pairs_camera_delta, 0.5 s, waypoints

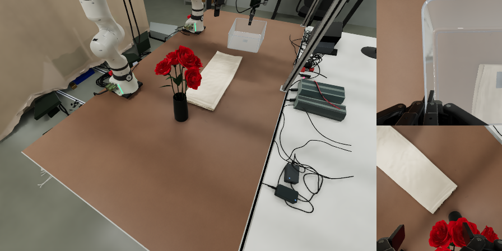R 104 -486 672, 4 59 80, 28 77 -58, 88. L 513 -850 1297, -1 65 76, -35 71 -61, 3. Camera 779, -2 -58 -81

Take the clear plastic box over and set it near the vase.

R: position x=-22 y=-93 z=+140 rotation rx=-2.8 ry=-21.6 rz=-31.6 grip=-9 | L: position x=-61 y=+88 z=-76 rotation rx=+1.6 ry=+17.7 rz=+23.5 grip=-3
